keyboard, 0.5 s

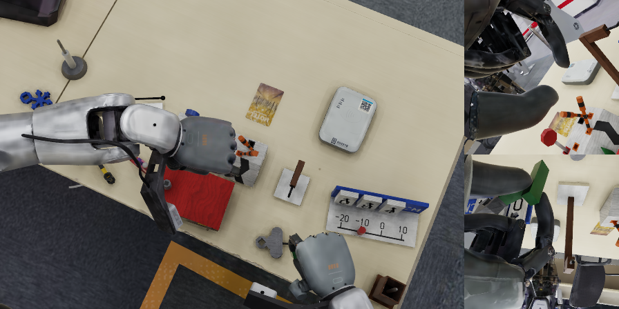R 113 1108 138, -16 97 15, -53 -22 82, 4, tips -22 156 33, -10 161 82, -19 121 31, -40 123 35, -59 115 34. L -28 1029 267, 12 98 18, -98 9 15, 26, tips 44 -120 86, 40 -152 120, 16 -111 61, -1 -116 67, -23 -112 66. Camera 1228, 0 96 28, 100 0 0

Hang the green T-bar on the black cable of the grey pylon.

R> a12 r17 w11 i6 q9 l6 x4 L> d50 r49 s5 i2 e1 j10 z5
